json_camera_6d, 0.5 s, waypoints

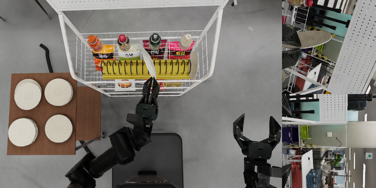R 426 61 715, 9 -99 10, 100 8 -5, 94. L 50 -60 830, 19 -96 23, 91 9 -40, 3. Camera 1097, -4 -10 -99
{"right": {"position": [0.426, 0.061, 0.715], "rotation": [-0.037, -0.104, -0.994, 0.995, 0.084, -0.046], "gripper": 0.094}, "left": {"position": [0.050, -0.060, 0.830], "rotation": [-0.359, -0.284, -0.889, 0.914, 0.086, -0.396], "gripper": 0.003}}

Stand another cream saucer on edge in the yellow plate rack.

{"right": {"position": [0.426, 0.061, 0.715], "rotation": [-0.037, -0.104, -0.994, 0.995, 0.084, -0.046], "gripper": 0.094}, "left": {"position": [0.219, 0.015, 0.884], "rotation": [-0.082, -0.489, -0.868, 0.888, 0.360, -0.287], "gripper": 0.000}}
